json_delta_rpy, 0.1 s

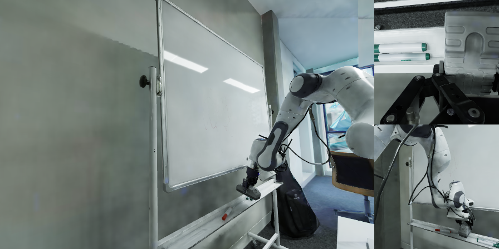R 568 -292 96, 34 -10 -94, 15 99 -5, 58. Camera 118 689 439, 70 -71 8, -71 -70 -3

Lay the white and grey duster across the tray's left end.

{"arm": {"position": {"x": 0.1, "y": 2.5, "z": 0.2}, "grip": 0.20}}
